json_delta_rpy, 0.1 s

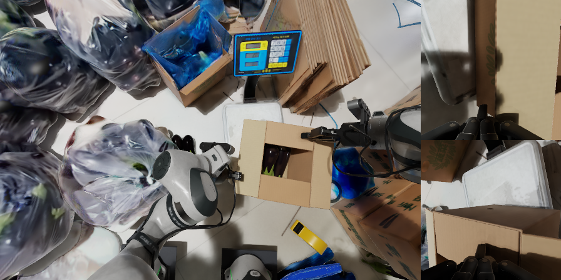R 543 -384 305, 9 61 -79, -10 -78 -62, 0. L 390 -138 249, -8 -61 -79, -10 -79 61, 0. Camera 419 -36 927, 15 0 -99, 4 -100 1

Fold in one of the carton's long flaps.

{"left": {"position": {"x": -0.3, "y": -1.8, "z": 12.3}}}
